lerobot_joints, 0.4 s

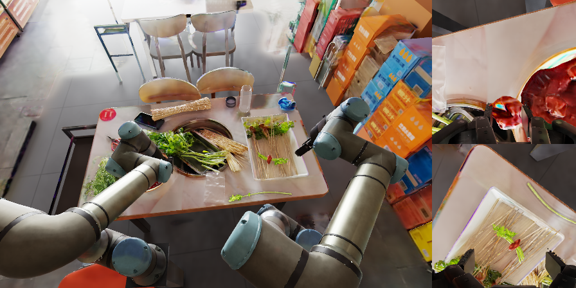R joints 49 -117 122 -98 -75 -77, 367 -355 260, 20 16 -97, -61 79 0, 87. L joints 70 -97 133 -130 -105 -14, 376 236 106, -3 -26 -97, 10 96 -26, 40. Camera -142 2 1067, 56 0 -83, -4 -100 -3
{"right_j1.pos": 49.2, "right_j2.pos": -117.1, "right_j3.pos": 121.7, "right_j4.pos": -98.4, "right_j5.pos": -75.5, "right_j6.pos": -77.3, "right_grip.pos": 99, "left_j1.pos": 69.7, "left_j2.pos": -97.5, "left_j3.pos": 133.2, "left_j4.pos": -129.8, "left_j5.pos": -105.2, "left_j6.pos": -13.6, "left_grip.pos": 46}

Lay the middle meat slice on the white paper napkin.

{"right_j1.pos": 49.2, "right_j2.pos": -117.1, "right_j3.pos": 121.7, "right_j4.pos": -98.4, "right_j5.pos": -75.5, "right_j6.pos": -77.3, "right_grip.pos": 100, "left_j1.pos": 51.8, "left_j2.pos": -98.8, "left_j3.pos": 142.0, "left_j4.pos": -141.8, "left_j5.pos": -103.2, "left_j6.pos": -32.0, "left_grip.pos": 0}
